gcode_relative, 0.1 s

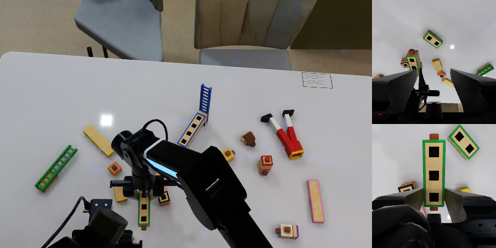R 326 86 73, -18 7 -98, 0 100 7, 31. L 191 155 186, 38 -1 -92, 4 100 1, 55. Camera 6 -11 1023, 50 -2 -86, -4 -100 1

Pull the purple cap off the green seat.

T1 G91 G1 X-0.2 Y-3.4 Z5.7 A5.2 B-3.2 C2.3 S0.0
T2 G91 G1 X0.0 Y0.0 Z0.0 A0.0 B0.0 C0.0 S55.8
